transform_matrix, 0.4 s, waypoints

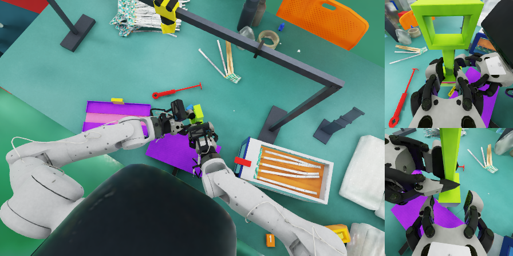R 390 82 135, 61 68 -42, 75 -67 0, 77. L 404 95 182, 72 -65 -26, -67 -74 -1, 20. Camera 198 -7 982, 20 12 -97, 52 -85 0
right matrix: 0.278 0.745 0.606 0.390 0.309 -0.667 0.678 0.082 0.910 -0.002 -0.416 0.135; gripper: 0.077
left matrix: 0.186 -0.670 0.719 0.404 -0.176 -0.743 -0.646 0.095 0.967 -0.007 -0.256 0.182; gripper: 0.020

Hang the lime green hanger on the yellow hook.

right matrix: 0.285 0.743 0.606 0.390 0.314 -0.669 0.673 0.081 0.906 -0.002 -0.424 0.134
left matrix: 0.182 -0.669 0.721 0.406 -0.172 -0.743 -0.646 0.107 0.968 -0.007 -0.251 0.186; gripper: 0.000
